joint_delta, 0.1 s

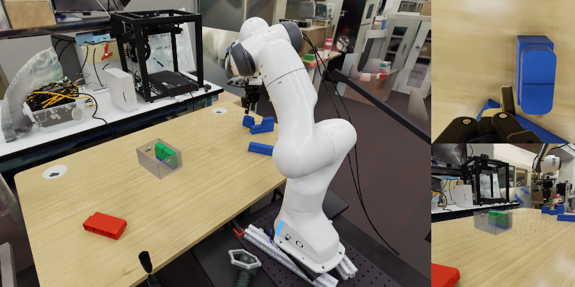R joints 0 42 -34 -90 28 123 122, 621 -319 99, 0 0 -100, 25 -97 0, 52. Camera -309 514 693, 70 -46 -55, -55 -84 0

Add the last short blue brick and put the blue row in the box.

R499503502498503505497499
